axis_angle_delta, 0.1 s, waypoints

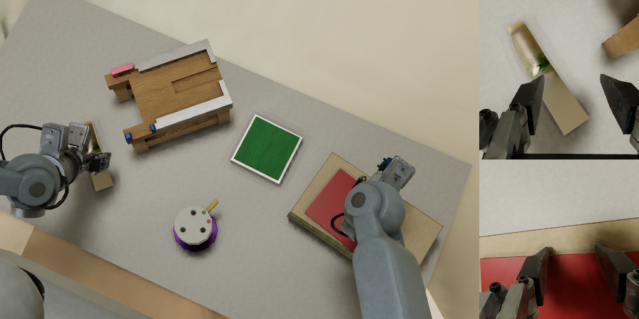R 479 -338 116, 34 -9 -94, -25 -97 0, 45. L 319 238 97, 43 2 -90, 20 -98 7, 51. Camera 140 -180 1380, 22 10 -97, 41 -91 0

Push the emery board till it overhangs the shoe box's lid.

right position: -2.5 0.9 -0.1; rotation: -0.77 -0.12 0.63 0.6; gripper: 4.6
left position: -0.7 -1.1 1.8; rotation: -0.01 -0.21 -0.98 16.3; gripper: 4.7
